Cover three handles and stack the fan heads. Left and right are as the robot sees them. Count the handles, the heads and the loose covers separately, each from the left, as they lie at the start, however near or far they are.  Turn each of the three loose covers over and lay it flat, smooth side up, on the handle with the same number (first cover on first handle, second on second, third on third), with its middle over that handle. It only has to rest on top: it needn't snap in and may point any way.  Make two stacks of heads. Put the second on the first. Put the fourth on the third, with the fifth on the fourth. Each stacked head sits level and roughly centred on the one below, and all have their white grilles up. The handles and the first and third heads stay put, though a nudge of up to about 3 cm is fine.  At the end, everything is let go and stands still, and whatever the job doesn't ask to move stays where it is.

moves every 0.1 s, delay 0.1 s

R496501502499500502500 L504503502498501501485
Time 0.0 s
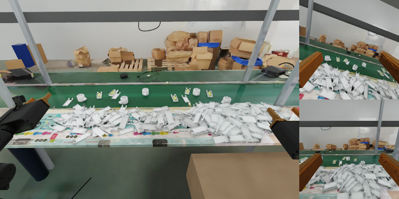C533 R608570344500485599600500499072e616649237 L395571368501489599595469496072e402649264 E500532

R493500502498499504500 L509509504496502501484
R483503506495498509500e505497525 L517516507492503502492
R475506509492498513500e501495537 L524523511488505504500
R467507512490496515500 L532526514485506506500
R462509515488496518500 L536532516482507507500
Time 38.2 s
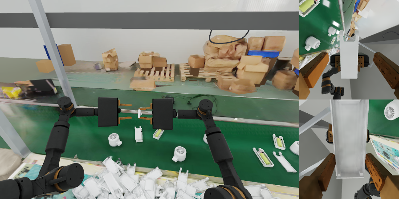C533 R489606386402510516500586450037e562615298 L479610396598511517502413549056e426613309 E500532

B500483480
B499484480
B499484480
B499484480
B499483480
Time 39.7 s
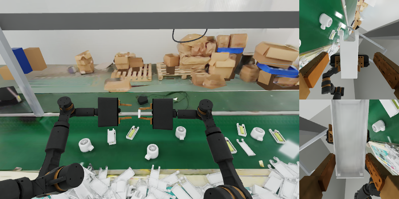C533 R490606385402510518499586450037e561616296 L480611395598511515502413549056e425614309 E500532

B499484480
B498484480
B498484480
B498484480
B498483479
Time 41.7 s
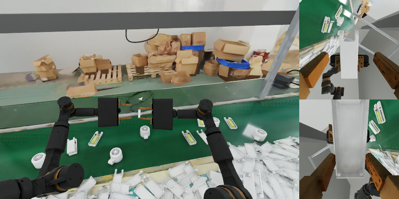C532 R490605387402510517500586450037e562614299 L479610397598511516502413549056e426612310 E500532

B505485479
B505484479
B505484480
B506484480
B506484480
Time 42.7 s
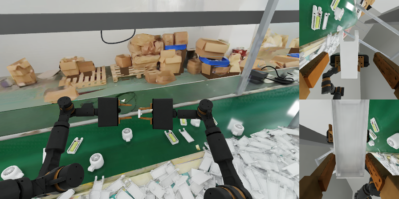C532 R491601389402510517499586450037e563611300 L481606399598511516502413549056e427608312 E500532

B505485479
B505484480
B505484480
B505484480
B505484480
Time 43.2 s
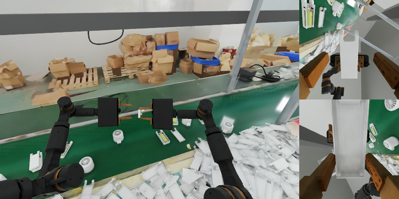C533 R490608385402510517499586450037e562618296 L480613395598511516502413549056e426615309 E500532

B505484479
B505484479
B505484480
B504484480
B504484480
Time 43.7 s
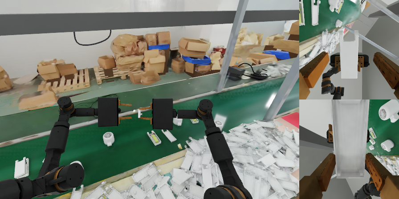C533 R491607390402510518499586450037e563617301 L480612400598511516502413549056e426615314 E500532

B504484480
B504484480
B504484479
B504484479
B502488485
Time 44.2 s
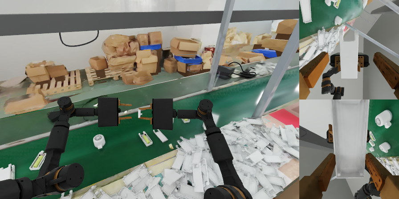C532 R489606384402510518499586450037e560616296 L479611394598511516502413549056e424614308 E500532

B501492491
hold
hold
hold
hold
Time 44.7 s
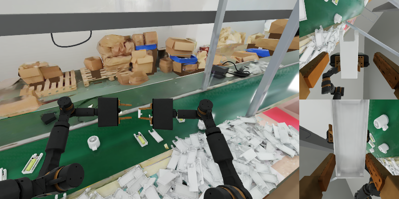C532 R487605385402510516500586450037e560615297 L477610395598511517501413549056e424613308 E500532

hold
L507500500
L514501499
L519501498499500499500
L521501499
L517501499
L512501499
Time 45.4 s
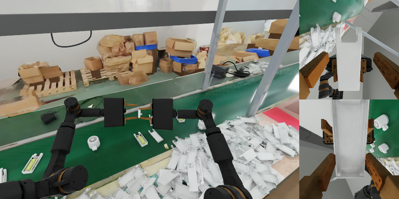C532 R487605385402510516500586450037e560615297 L485610394598511518501413550056e428612306 E500532

L508501499
L505500499
L503500500
L503500500
hold
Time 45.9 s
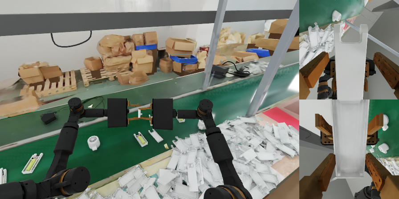C532 R487605385402510516500586450037e560615297 L488610394598511518500414550056e430612306 E500532

hold
hold
hold
L500500500499501500471
L500500500499501500471
L500501500500500500480
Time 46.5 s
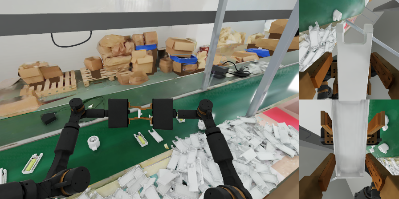C532 R487605385402510516500586449037e560615297 L489611394598511517501414551042e430612306 E500532

L500500500500500500491
L500500500500500500492
L500500500500500500492
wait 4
R500500500500500500520
R499500500500500500520
R500500500500500500514
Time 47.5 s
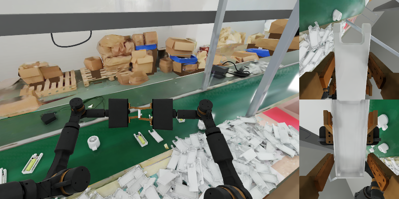C532 R487605385402510516500586449053e560615297 L489611394598511517501414551036e430612306 E500532

hold
hold
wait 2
R506500499 L494502498501500502490
R512500499 L490503497501501504490
R526500500 L478507494501501508490
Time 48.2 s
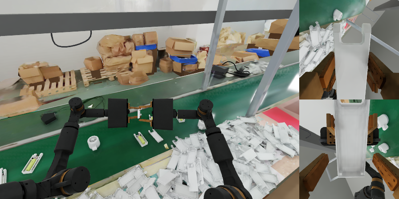C532 R488605384402509516500586449056e562615298 L487611393598513516504413550036e428613306 E500532

R538500499 L467510490502502512490
R538503500504499496500 L458512487504503516490
R533507501508498492500e526505508 L451514485504503518490
R524514502514496486500e526501511 L449515485504503518490
R517521502519494480500 L449515485504503518490
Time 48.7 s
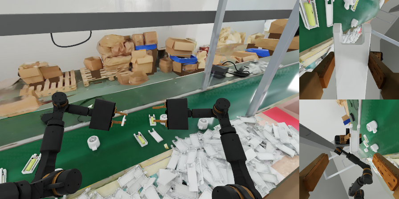C532 R506608384403519514512591461056e570618300 L464618386590541512532416544036e418615307 E500532

R508521503521493478500 L449515486504503519490
R501522503522493477500 L450516485504503519490
R500522503522493477500 L450515485504503518490
R499522502522492477500 L449515485503503518490
R498522502522492477500 L448515485503503519490
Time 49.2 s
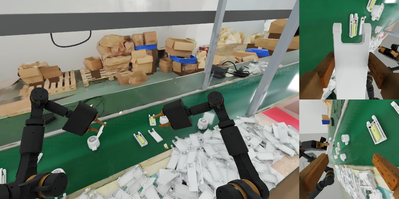C532 R508620385416551516552586499056e574616303 L439626378574567511560428536036e405618307 E500532

R498522503522493477500 L449515485504503519490
R499522502522493477500e509505497 L449515485504503519490
R498522502522492477500e513507497 L449515484504503519490
R500524503522492476500 L449515484504504518490
R500524502521493477500 L449515484503504518490
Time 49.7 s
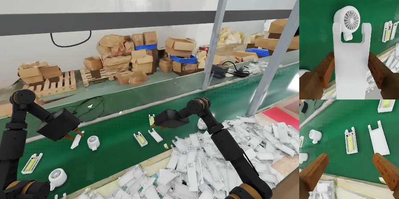C532 R508634387445576535581540542056e577618301 L408634369543589514586455525036e388622302 E500532

R498524501520493479500 L448515484503503519490
R498524501518493481500e518508497 L448515484503503519490
R499523501512495487500e523504502 L448515483503503519490
R503523501507498492500 L450514484504503518490
R501519500503499496500 L458512486503502515490
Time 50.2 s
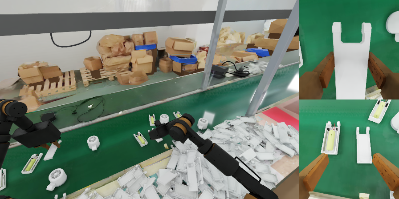C532 R507644388462577552583503556056e581621298 L383641362513597518597484518036e373625294 E500532

R500515499e513498505 L467510488501502512490
R501507500e517494510 L478507492501502508490
R503502501 L487505495501501505490
L494502498
Re504498503
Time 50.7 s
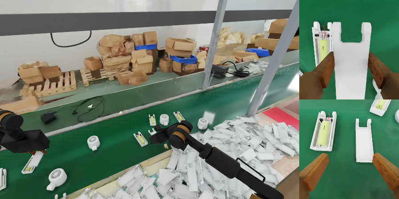C532 R508650388464577552582500557056e586621299 L369645358497598521599500515036e364628286 E500532

Re504498503
hold
hold
hold
L495502500
L489504501
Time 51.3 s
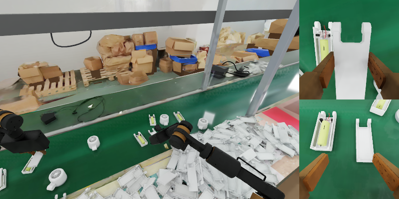C532 R508650388464577552582500557056e587621300 L369645358497598521599500515036e363627286 E500532

L478509504499501499490
L468513505
L469515504500500500490
L475517503500501500490
L485516501
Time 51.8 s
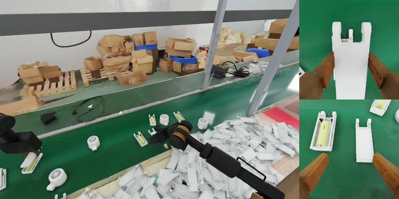C532 R508650388464577552582500557056e587621300 L356651361498598522599499513036e358626283 E500532

L494515500
L498511499
L499508499
L500506500
L500504499
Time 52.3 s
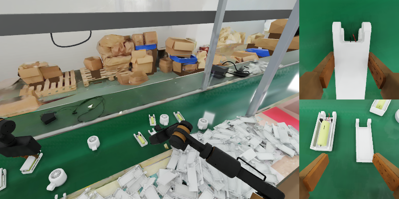C532 R508650388464577552582500557056e587621300 L353657361498598521599499512036e357627280 E500532

L500503499
L500503500
hold
hold
hold
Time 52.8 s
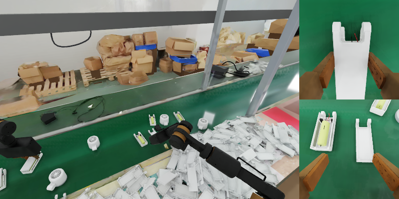C532 R508650388464577552582500557056e587621300 L353658361498598521599500512036e357628279 E500532

hold
R500500507 L500500500499500500521
R500500514 L500500500499500500521
R500499526 L500499500500500500515
R501499535500501500500e499471523
R502500527e503473520
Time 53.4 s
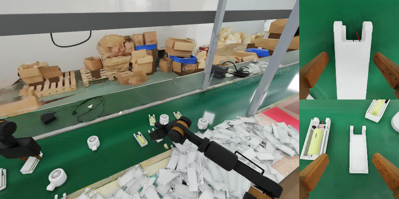C532 R506650397463577552582502557056e586616304 L353659360498598520599500513057e357628279 E500532

R503499518
R502499510 L500493500
R500500502 L500486500
R500500500 L502476502500499499500
Re508493506 L505468503500499498500
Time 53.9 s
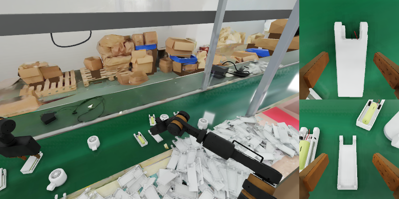C532 R509650403465577553583500555056e586609309 L353655360498598519599499512057e358626281 E500532

Re509492507 L521469507500496493500
L536472511498492488500
L547478513497491485500
L553483515497490484500
L555487515497490483500
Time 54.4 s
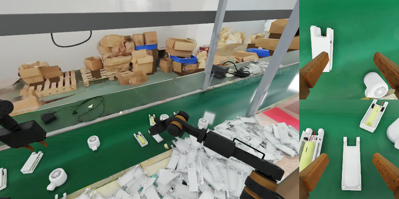C532 R507650402464577553583500556056e588607310 L373640365517597516594479528057e368622295 E500532

L555488515497490483500
Re505494504 L555488514497490483500
Re506493505 L555488514497490482500
R502500501 L555488514496489483500
L555488514496489483500
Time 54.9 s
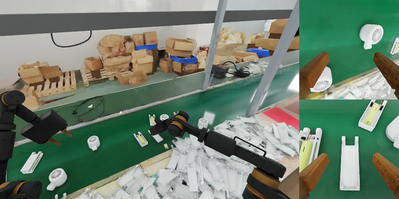C532 R508650403464577553583500556056e589606311 L399635371542589515577456546057e386621303 E500532

L555489514496490482500
L556489513496490482500
L555488513496490483500
L554488513496490483500
L554489513497490483500
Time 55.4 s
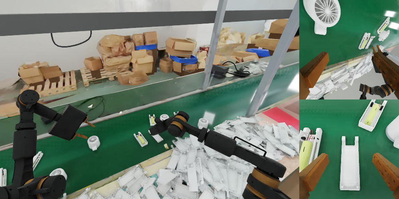C532 R508650403464577553583500556056e589606311 L429629379566573520547439564057e407620305 E500532

L554489512496489483500
L554489512496490483500
Re503495503 L554489512496490483500
Re503495503 L545491509496492486500
L536493507498494489500
